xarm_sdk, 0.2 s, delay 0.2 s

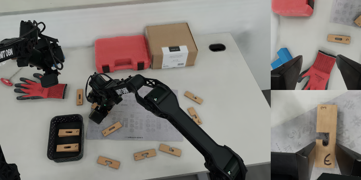R 398 73 20, 19 27 -94, 82 -57 0, 28. L 487 238 239, 40 -25 -88, -91 -18 -37, 48. Camera -136 -28 949, 56 -5 -83, -9 -100 0
right.set_servo_cartesian([398.1, 72.6, 19.6, -179.9, -19.3, 55.0])
right.set_gripper_position(301)
left.set_servo_cartesian([487.3, 238.0, 239.4, -157.5, -17.7, -86.1])
left.set_gripper_position(505)

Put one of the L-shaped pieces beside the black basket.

right.set_servo_cartesian([396.8, 79.8, 13.7, -180.2, -19.4, 55.8])
right.set_gripper_position(0)
left.set_servo_cartesian([488.9, 236.1, 234.3, -158.7, -17.1, -86.8])
left.set_gripper_position(493)
